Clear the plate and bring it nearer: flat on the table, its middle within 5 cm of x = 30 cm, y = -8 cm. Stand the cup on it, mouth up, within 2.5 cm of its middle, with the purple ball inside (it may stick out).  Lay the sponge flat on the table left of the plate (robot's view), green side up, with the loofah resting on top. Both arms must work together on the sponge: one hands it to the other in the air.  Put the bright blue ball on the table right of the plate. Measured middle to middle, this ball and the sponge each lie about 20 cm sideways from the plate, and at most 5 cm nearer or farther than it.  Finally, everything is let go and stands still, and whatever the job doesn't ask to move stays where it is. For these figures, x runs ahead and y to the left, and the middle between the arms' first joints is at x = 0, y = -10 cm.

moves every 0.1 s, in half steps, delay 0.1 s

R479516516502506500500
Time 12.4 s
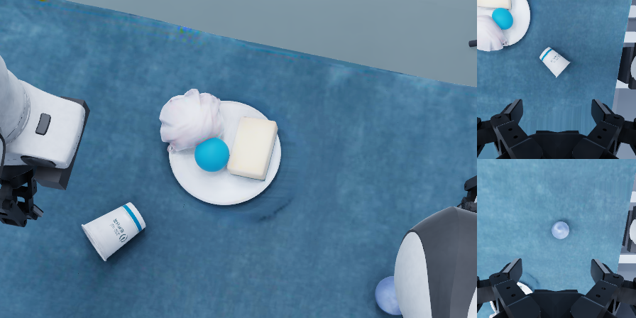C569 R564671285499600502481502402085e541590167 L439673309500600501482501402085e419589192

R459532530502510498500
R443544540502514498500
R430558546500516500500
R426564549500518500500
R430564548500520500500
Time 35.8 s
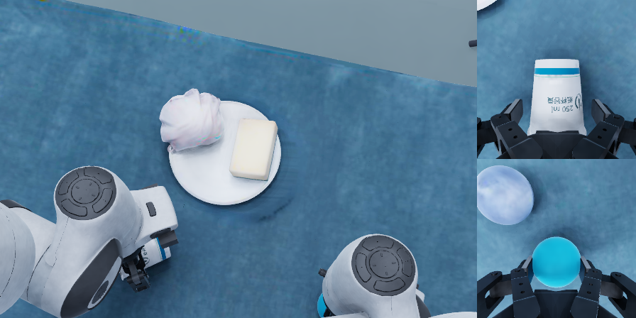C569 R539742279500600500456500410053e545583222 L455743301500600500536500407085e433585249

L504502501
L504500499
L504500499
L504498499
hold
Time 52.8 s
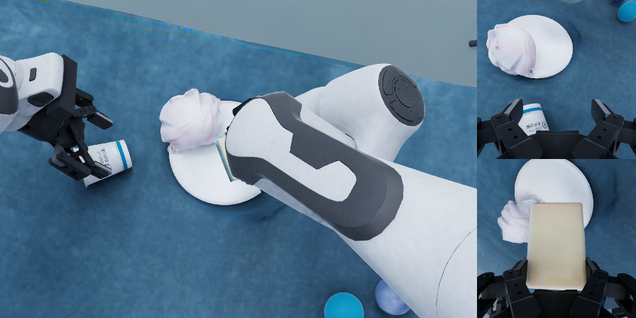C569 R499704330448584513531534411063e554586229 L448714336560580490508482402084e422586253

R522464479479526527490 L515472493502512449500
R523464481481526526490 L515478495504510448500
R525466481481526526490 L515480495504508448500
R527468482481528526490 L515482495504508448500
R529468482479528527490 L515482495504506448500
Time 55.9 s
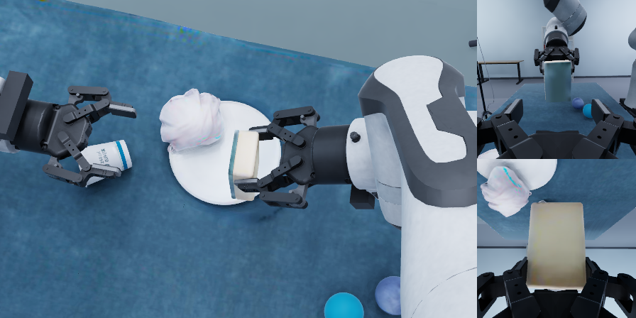C569 R500687322415550515482500402063e537583218 L461691329598499482482501402084e406596270

L496514503
L496510503
L498508502
L498506502
L498506500
L498506500
L498506500
L498506500
L527512495
L557520489
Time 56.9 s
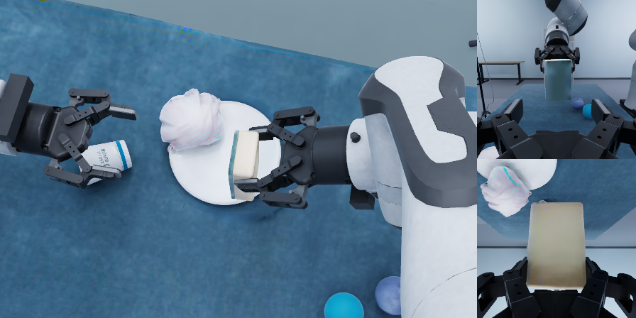C569 R500687322415550515482500402063e537583218 L461692329598499482482500402084e406597271

L567520487
L586522481
L593522478
L571518480
L566514481
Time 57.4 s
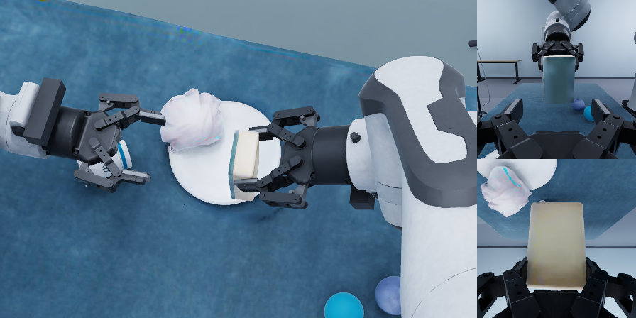C569 R500687322415550515482500402063e537583218 L472695328598499480480499402084e409597272

L558508483
L542506486
L544504485
L542504484
L542504484
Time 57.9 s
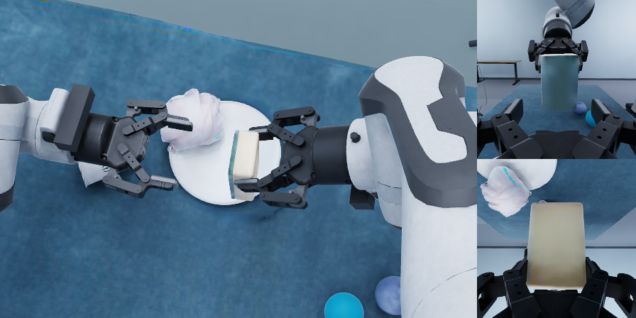C569 R500687322415550515482500402063e537583218 L481696326598498480480499402084e411597273

L534504485
L529502484
L526502487
L524502487
L526502485
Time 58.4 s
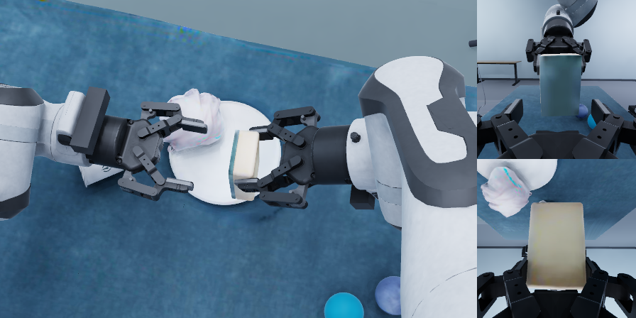C569 R500687322415550516482500402063e537583218 L487696326598498480480499402084e413597273

L526500485
L528500484
L522500486
L516500487
L510500488
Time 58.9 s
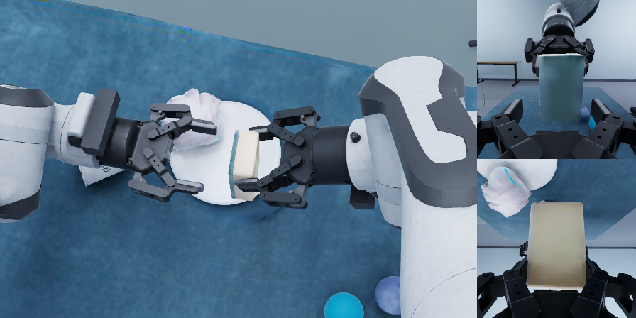C569 R500687322415550516482500402063e537583218 L490696325598498480480499402084e414597274

L506500489503498506500
L504500489
L502498491
L501498494
L499500496
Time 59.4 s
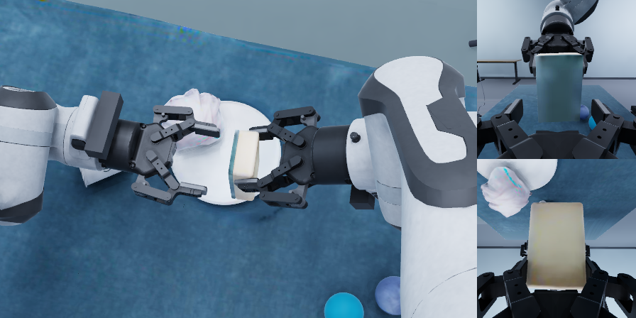C569 R500687322415550516482500402063e537583218 L491696324598499481481499402084e415596272

hold
hold
hold
hold
hold
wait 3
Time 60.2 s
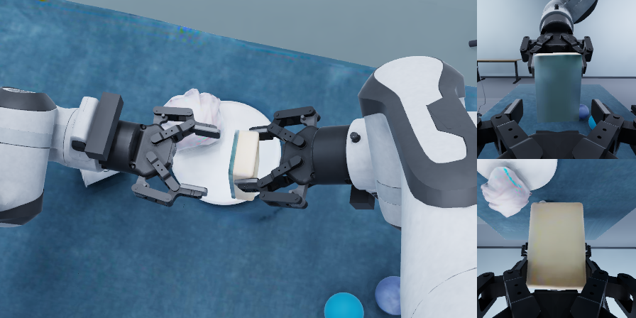C569 R500687322415550516482500402063e537583218 L491696324598500481481500402084e416596272

hold
L515502495
L531506490
L544506487
L546504487
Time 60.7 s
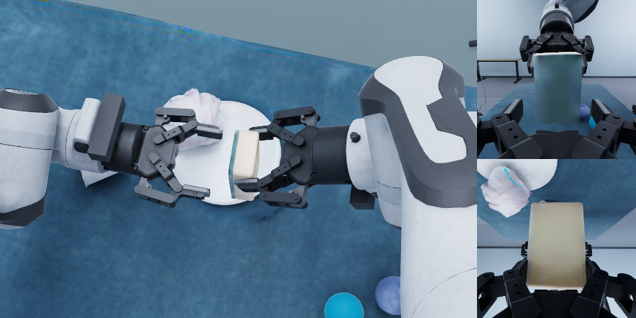C569 R500687322415550516482500402063e537583218 L493696323598500482482500402084e417595272

L543500490
L529498494
L522498496
L520498498
L520498498
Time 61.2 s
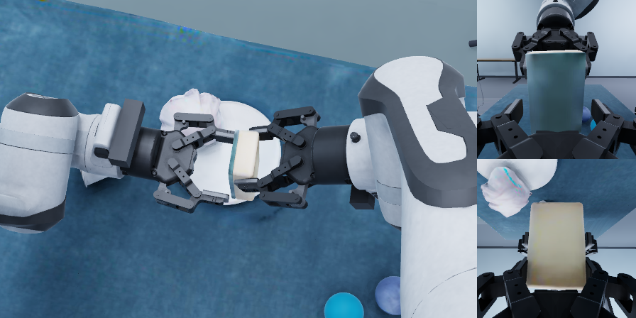C569 R500687322415550516482500402063e537583218 L499697322598501481481500402084e419595272

L524498495
L526498495
L524498495
L516498497
L510498498
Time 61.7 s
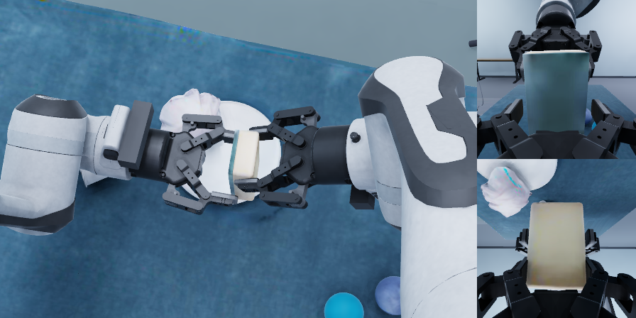C569 R500687322415550516482500402063e537583218 L502697321598501481481500402084e420595272

L506498499
L506498499
L506496501
L504496501
hold
hold
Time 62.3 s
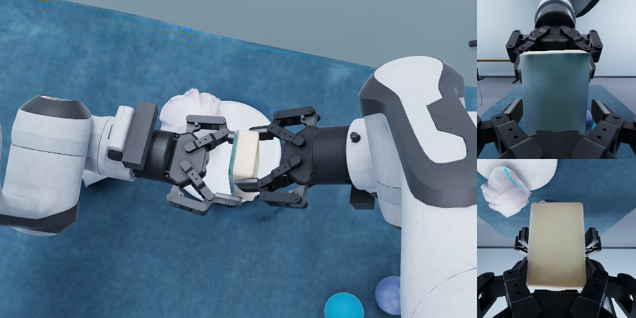C569 R500687322415550516482500402063e537583218 L503697321598501481481500402084e421595272

hold
hold
hold
hold
hold
L500500500500500498460
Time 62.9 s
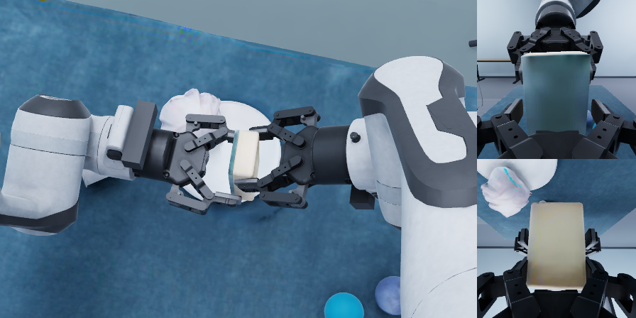C569 R500687322415550516482500402063e537583218 L503697321598500481481500402084e420595272

L500502500500500500460
L500502500500500500460
L500502500500500500460
L502500498500502498460
L502500498500502498460
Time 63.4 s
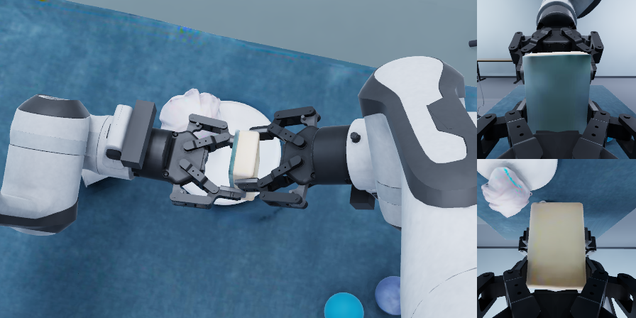C569 R500687322415550516482500402063e537583218 L503697321598501482482500402063e420595272

L502500498500502498460
L502500498500502498460
hold
hold
hold
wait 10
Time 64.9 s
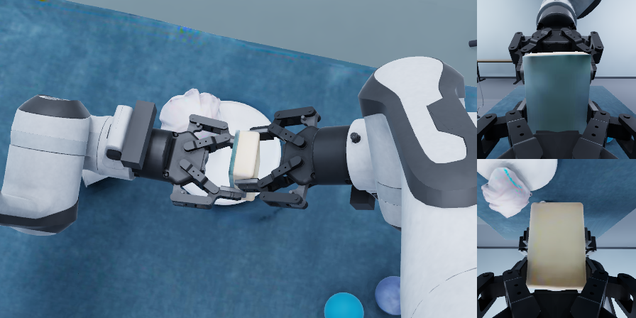C569 R501687322415550516482500402063e537583218 L503697321598500482482500402063e420595272

hold
hold
hold
R500498498500500500522
R500500498500500500522
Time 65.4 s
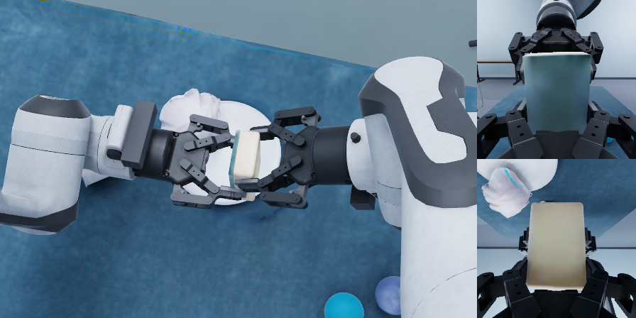C569 R501687322415550516482500402063e537583218 L503697321598499481481500402063e420596272

R500500498500500500522
R500500500500500500516
R508496498500500500507 L497504507
R516492499 L493504507
R542476494 L474504511
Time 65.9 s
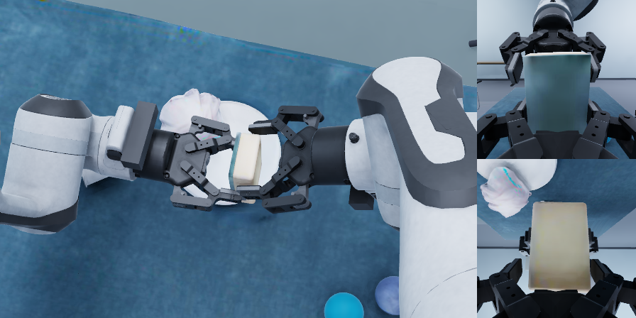C569 R500687322415550516482500402085e536583218 L503696320598499479479500402063e420596273

R567462489 L454506515501496504490
R591466478500500492500 L435514513503496514490
R602476470499500486500 L422522509505494524490
R596508459495500474500 L423526501505494534490
R586536449493500465500 L429530493506494542490
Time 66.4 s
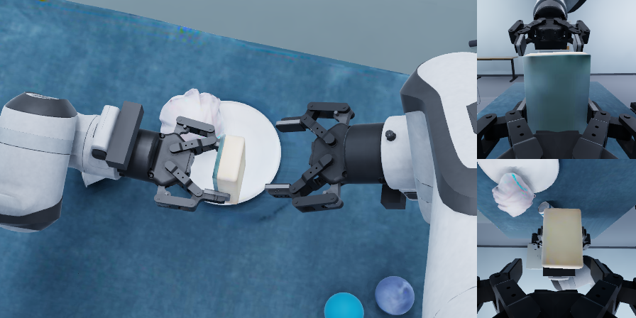C569 R511683320415551516482501402085e534583216 L496699321598504479479501402063e419595272

R570552443491500463500 L440528487506494544490
R568562440490500459500 L443528481505494546490
R572570441490502457500 L443528479505492546490
R577570444491504455500 L443528479505492546490
R581572445491504455500 L441530479505492546490
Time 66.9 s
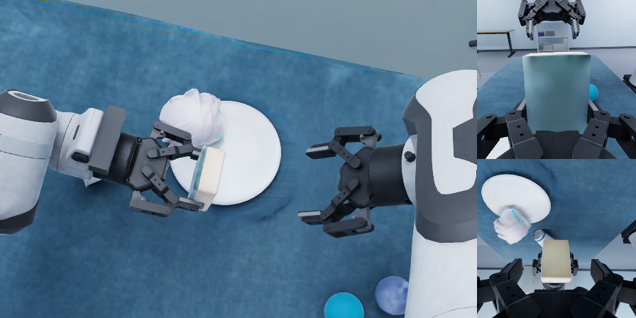C569 R522691312426566512483500401085e526585212 L487706319594525479478502403063e420591264

R581574445491504453500e447516478 L441530479505492548490
R579572448491504455500e451516479 L443530481505490546490
R577572446491504455500 L443528479507490547490
R575572445491502455500 L441528479507490547490
R573570445491502455500 L441528479507490546490
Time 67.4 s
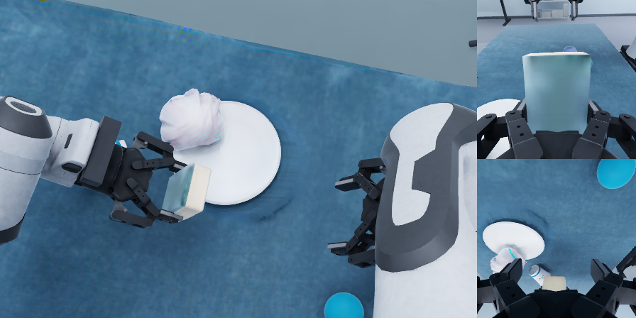C569 R534703304443582510482500402085e519586210 L478712316586548481478501403063e423587256

R577570444491502453500 L439528479507490546490
R581570445491502453500 L439528479507490546490
R581566445491504453500 L439526479507490546490
R583566445491504453500 L441526479507490546490
R585566445491504453500e460520506 L441526479509490547490
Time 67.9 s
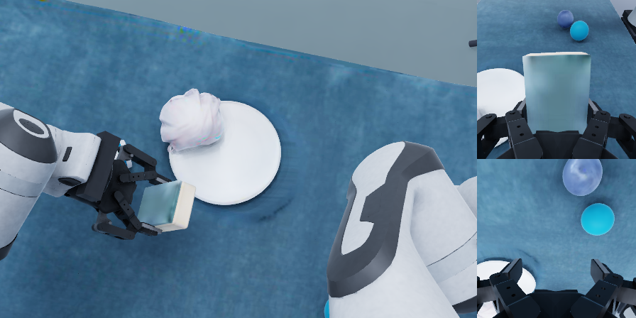C569 R544715296465593506483500401085e513589209 L469719312572567483477500403063e426584248

R583564447489504455500e465518511 L443526479509490545490
R583564445489506455500 L441526479509490545490
R583564447489506455500 L439526479509490545490
R581560447492506457500 L439524481511490545490
R562542461493506467500 L433528479512490549490
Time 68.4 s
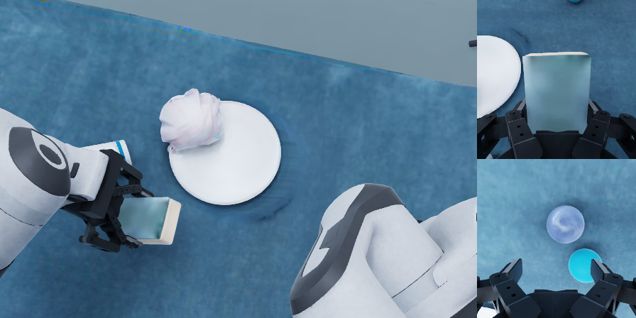C569 R556727287488599502484500401085e509591211 L461725309554583486477499403063e429583242

R542522475496506478500 L426534476515490554490
R529508490498506488500 L419538473515490558490
R522502498498506492500 L417538471516490560490
R522500498498506492500 L415538474516488560490
R520500498498506492500e481512506 L420534477517488556490
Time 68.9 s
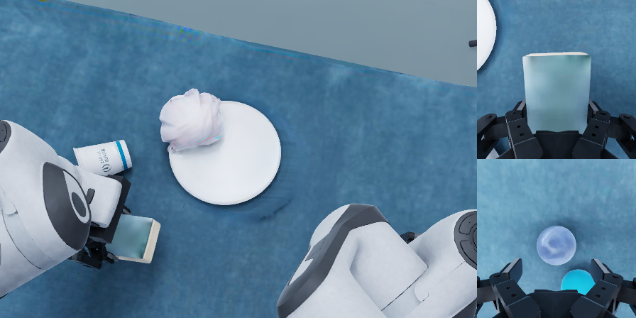C569 R560731283497600500484500401085e508592214 L449734305525597491476497403063e431582240

R518500499498506492500 L436524484516488542490
R518500499498506492500 L453528491513488526490
R518498499499506494500 L465530499511488516490
R516498501499506494500 L474534501508488511490
R516498499499506494500 L482534503507486507490
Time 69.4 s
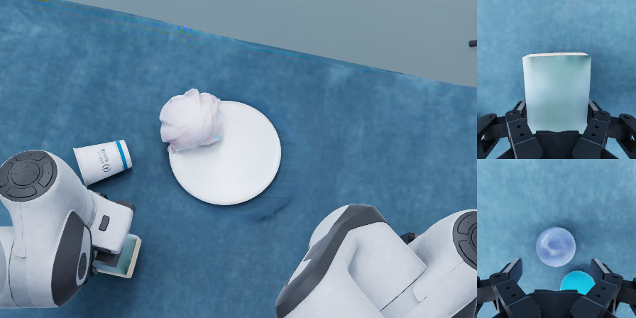C569 R561731283498600500484500401085e507593214 L440740301501600497476497403063e431583242

R516498499499506494500 L489528504507486503490
R514498499499506494500 L495524505508486498490
R514498499499506494500e472518503 L496520509507486497490
R514498499499506494500e470520504 L498518511506486497490
R514498499499506496500 L500518512505486495490
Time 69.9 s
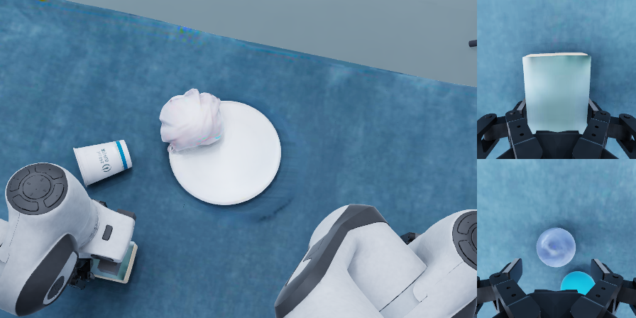C569 R561731283498600500484500401085e507593214 L438745300497600498476497403063e426585250

R514498499499506496500 L507518513505488495490
R512500500500506498500 L509512515505488495490
R510500500500506498500 L509508513505488495490
R510500500500506498500e476516505 L509502515506488497490
R510498500500506498500 L507500513506488497490
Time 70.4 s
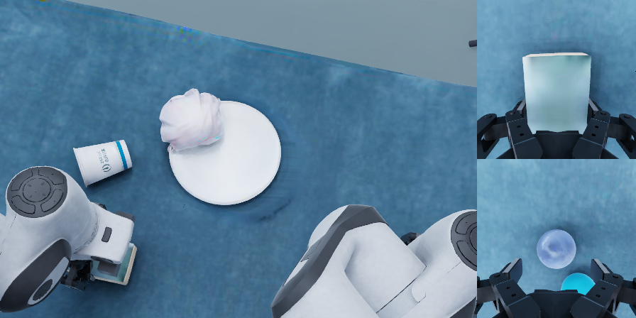C569 R561731283499600500484500401085e506593214 L438747300498600497477497403063e423586255

R510498500 L507498513506488497490
R510498500 L507496513506488497490
R510498500 L505496513506490497490
R508498500 L505496513506490497490
R508500500 L505496513506490497490
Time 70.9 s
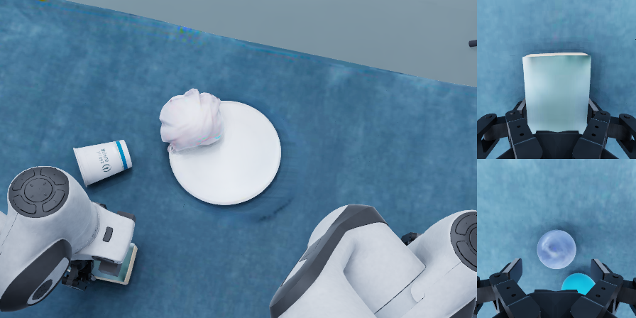C569 R562731283499600500483500401085e505594214 L438748300498600497477497403063e423587256

R508500500 L505498513506490497490
R508500500 L505498513506490497490
R510498500 L504498511506490497490
R510498500 L506498509505492495490
R508498500 L505498507503492495490
R506498501 L503498507504492497490
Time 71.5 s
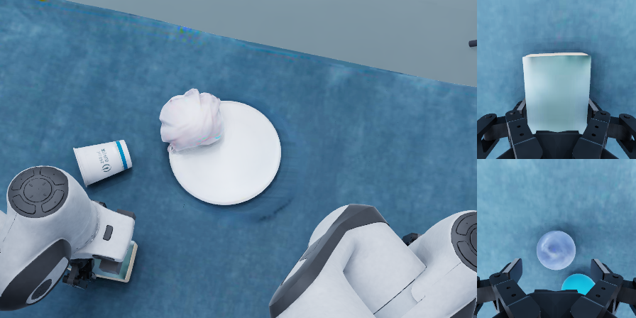C569 R562731283500600500483500402085e505594214 L438747301498600498478498402063e423587256

R504498501 L503498506504492497490
R504498501 L503498506504492497490
R504498501 L503498506504492497490
R504498501 L503498506504492497490
R504498501 L503498506504492497490
R504498501 L503498506504494497490
R504500501
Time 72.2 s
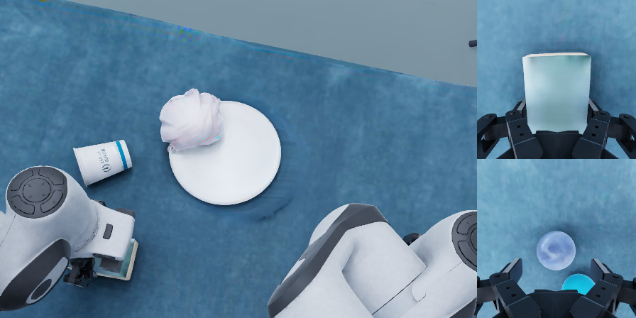C569 R562731283500600500482500402085e504595214 L438747302499600499481499402063e423587256

hold
hold
hold
hold
hold
R500514500 L500500498500500500522
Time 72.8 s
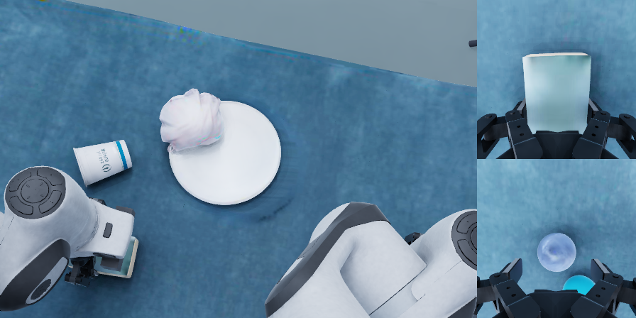C569 R563731283500600500481500402085e503596214 L439747302499600500482500402063e423587256

R500526500 L498500498500500500522
R502538500 L498500498500500500522
R503542504 L498500498500500500516
R501544506 L500492498500500500508
R500544508 L500482498
